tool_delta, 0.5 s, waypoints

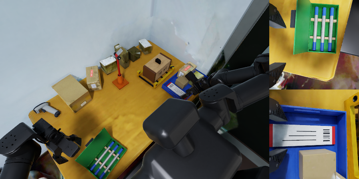R 386 976 620, -26 93 27, 73 1 68, 66. L -310 794 162, 7 100 -4, -55 1 -84, 80. Camera 1002, 0 83 56, 100 0 0

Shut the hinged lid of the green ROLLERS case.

R518486453500500500484 L499446515499500504502
